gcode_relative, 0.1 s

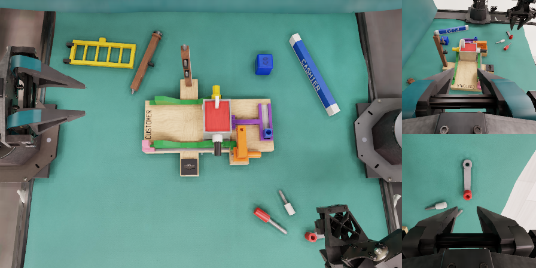R -226 -235 78, -1 2 -100, -99 -14 1, 30. L 23 216 248, 8 -93 -35, -100 -9 0, 40. Camera -130 10 673, 22 0 -98, 0 -100 0

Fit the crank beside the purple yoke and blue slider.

T1 G91 G1 X0.4 Y-0.4 Z-2.3 A-0.1 B-0.1 C0.1 S30.7
T2 G91 G1 X0.0 Y0.0 Z0.0 A0.0 B0.0 C0.0 S40.3
